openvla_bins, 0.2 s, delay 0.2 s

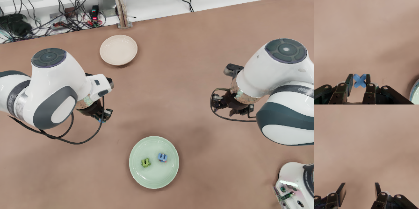R 256 27 653, 1 38 93, 96 27 -12, 52. L -221 56 675, 2 41 91, 97 20 -12, 23. Camera 747, 0 -38 -92

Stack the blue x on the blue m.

128 128 128 128 128 128 159 166 149 119 127 128 128 0
